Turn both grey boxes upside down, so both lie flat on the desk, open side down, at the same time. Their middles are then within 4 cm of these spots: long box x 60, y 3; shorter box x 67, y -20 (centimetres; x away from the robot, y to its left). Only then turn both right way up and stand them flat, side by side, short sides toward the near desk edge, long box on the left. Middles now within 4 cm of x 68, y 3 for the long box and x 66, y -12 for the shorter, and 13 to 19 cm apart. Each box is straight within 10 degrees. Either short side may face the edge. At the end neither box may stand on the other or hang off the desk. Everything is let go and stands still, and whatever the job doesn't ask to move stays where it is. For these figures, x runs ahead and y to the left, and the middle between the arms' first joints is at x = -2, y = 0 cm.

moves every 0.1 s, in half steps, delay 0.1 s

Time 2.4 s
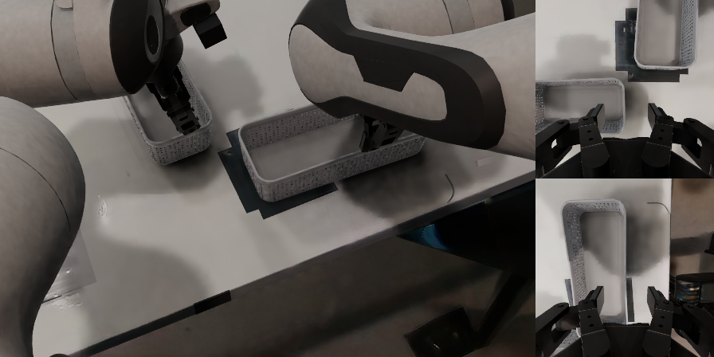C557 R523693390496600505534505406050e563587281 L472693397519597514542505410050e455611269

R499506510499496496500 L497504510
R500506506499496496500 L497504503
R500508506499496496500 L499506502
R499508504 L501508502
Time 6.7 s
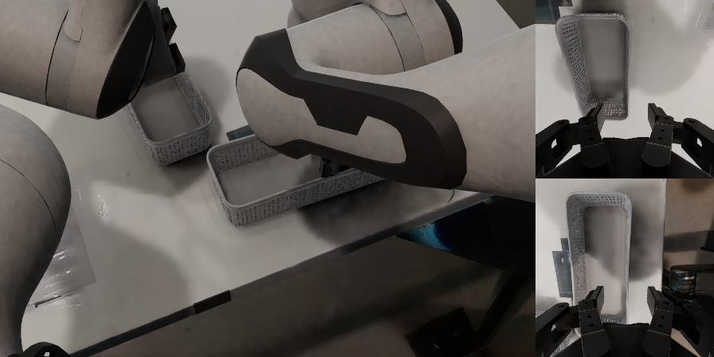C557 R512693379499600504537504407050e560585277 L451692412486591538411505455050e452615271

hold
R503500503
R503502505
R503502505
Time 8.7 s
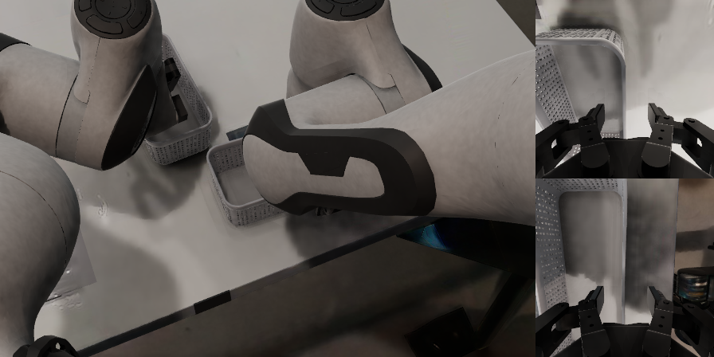C557 R512714379498600504536505407050e557591284 L451714411487592537410505456050e451623275

R502502507500504500460 L503502511503494503460
R502502507500504500460 L501502511503494503460
R502502507500502500465 L502504509501494502467
R500502506500502500479 L502504509501496502483
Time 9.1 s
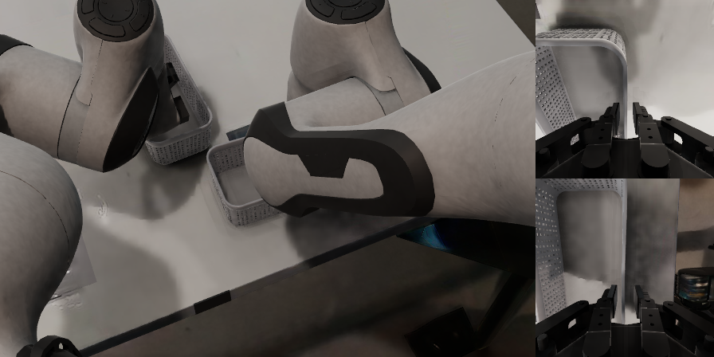C557 R512714379498600504535505407007e557591285 L451713411487592538411505456006e451624275

R500502506500502500491 L500504508501496502492
R500502506 L499510504
R500502506 L501508504
R498502506 L501510504
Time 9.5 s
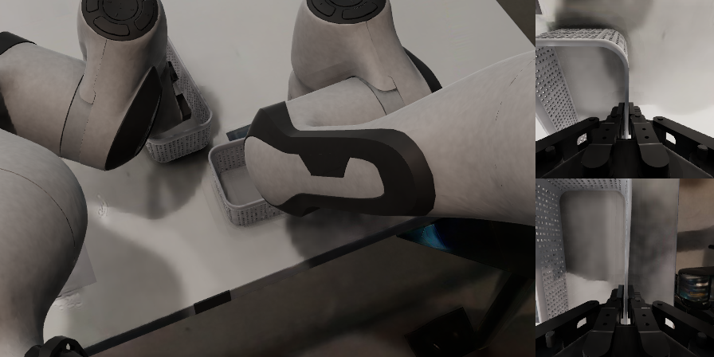C557 R512714380498600504535505406004e557591285 L451713412485591538411505454004e452624275

R499502504 L499510502
L499510502
L498510499
L499508498
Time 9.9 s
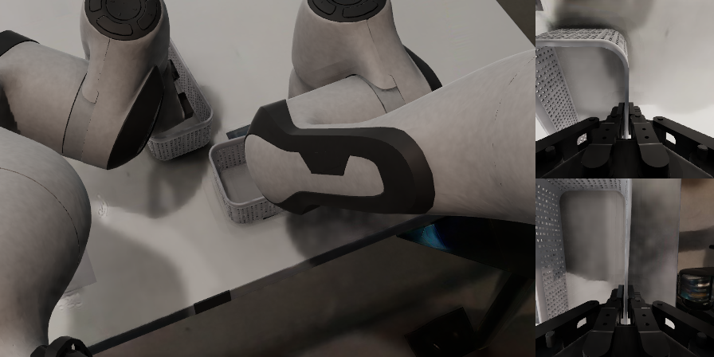C557 R512714380498600505535505406004e557591285 L451713413485591539411505454004e452625275

R499486498 L499492498
R499470498 L499476496
R499448498 L499454496
R500428494 L499432496
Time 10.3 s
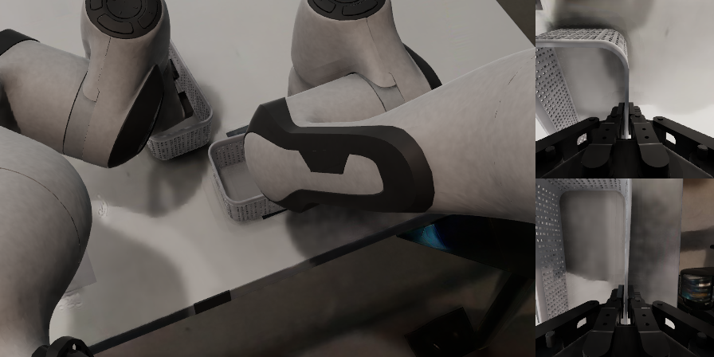C557 R512712381498600505535506406004e557591285 L451713413485591538411504454004e453625275

R501436490 L501434496
R505448485 L505440497
R506466481 L506452493
R506478479 L509462492
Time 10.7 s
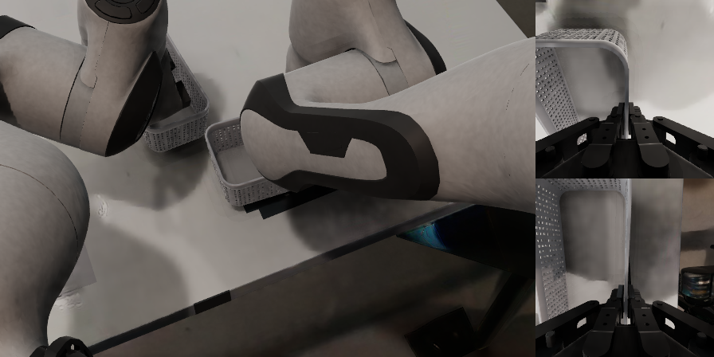C557 R511706383498600506535506406004e558590283 L450709413484591538412504453004e453624275

R506484479 L509466492
R506484479 L509466492
R504484480 L507468492
R503484484 L503476490
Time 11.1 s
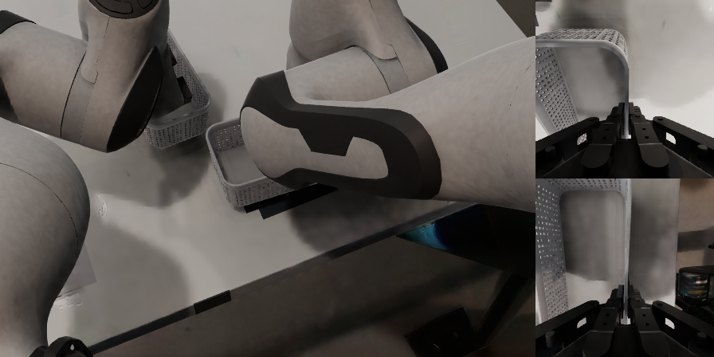C557 R512705382498600504535505406004e558589282 L451705414484591538411504454004e453622275

R502490486 L502488488
R501496490 L499500489
R498502493 L498508491
R497504497 L499508496
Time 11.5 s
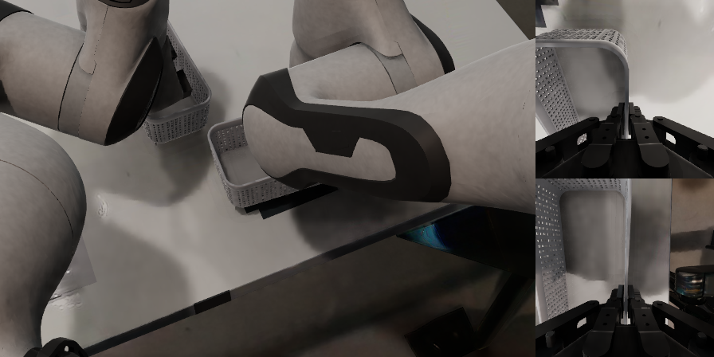C557 R513704380499600504535504406004e559588281 L451704412484591538411503454004e453621274

R496504501 L502506501
R495502503 L503500505
R496502505 L504498507
R496502505 L502496507
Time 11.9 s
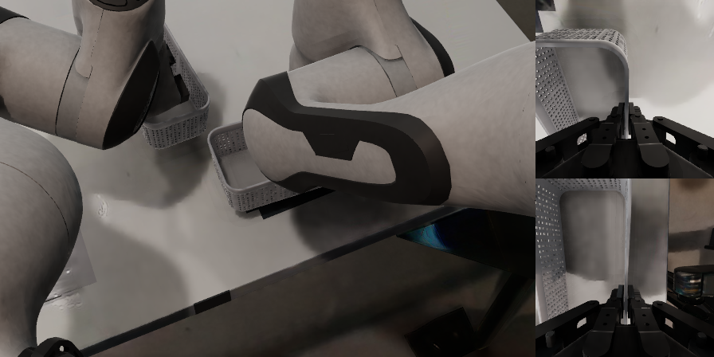C557 R513704379499600504535504406004e559588281 L451705412485592537411504454004e452620274

R496502505 L500498506
R496502505 L501498504
R496502505
R498502506
